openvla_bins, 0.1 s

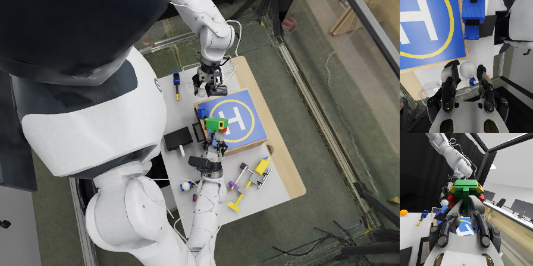R 57 -10 798, 3 -97 -25, 91 14 -40, 10. L 7 -170 926, -20 63 75, -94 7 -32, 40. Camera 1072, 0 -27 -96

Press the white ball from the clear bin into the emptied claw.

128 128 128 128 128 128 0 129 133 123 123 128 126 0
